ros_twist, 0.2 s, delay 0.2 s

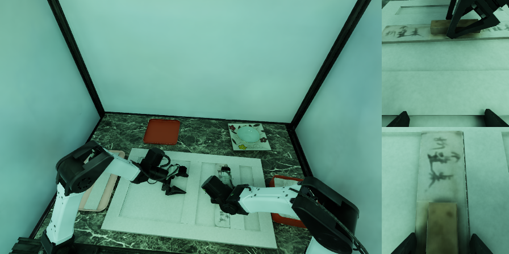R 281 -145 32, 63 -3 -77, -4 -100 0, 56. L 303 21 23, -4 -89 -45, -100 5 0, 79. Camera -111 -31 817, 69 5 -72, 8 -100 1

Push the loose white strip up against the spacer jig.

right_twist: {linear: {x: 0.000, y: 0.000, z: 0.000}, angular: {x: 0.00, y: 0.00, z: 0.00}}
right_gripper: {position: 0.056}
left_twist: {linear: {x: -0.003, y: -0.063, z: -0.004}, angular: {x: -0.02, y: 0.00, z: 0.00}}
left_gripper: {position: 0.080}
